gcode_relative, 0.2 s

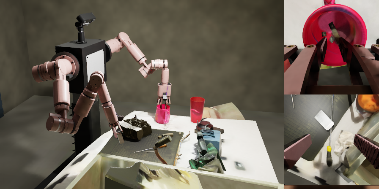R 391 -432 174, 29 3 -96, 64 -75 17, 81. L 418 227 81, -5 10 -99, -89 -46 0, 25. Camera 940 -1614 885, -32 88 -34, 94 34 0

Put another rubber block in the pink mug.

T2 G91 G1 X-0.6 Y-4.3 Z48.1 A-3.1 B-0.7 C5.4 S25.5
